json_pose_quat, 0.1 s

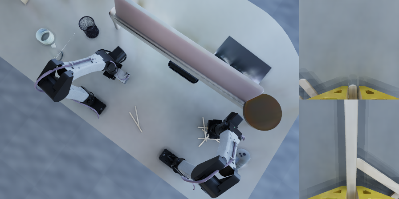R 277 -355 12, -1 1 -100, -86 -52 0, 5. L 220 282 12, 0 0 -100, -100 -6 0, 7. Camera 124 -43 964, 9 7 -99, 58 -81 -1
{"right": {"position": [0.277, -0.355, 0.012], "rotation": [0.003, -0.870, 0.492, 0.005], "gripper": 0.005}, "left": {"position": [0.220, 0.282, 0.012], "rotation": [0.000, 0.727, -0.686, 0.000], "gripper": 0.007}}

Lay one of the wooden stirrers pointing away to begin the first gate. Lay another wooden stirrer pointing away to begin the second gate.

{"right": {"position": [0.284, -0.342, 0.031], "rotation": [0.007, -0.872, 0.490, -0.010], "gripper": 0.000}, "left": {"position": [0.222, 0.281, 0.017], "rotation": [-0.002, 0.727, -0.686, 0.005], "gripper": 0.000}}
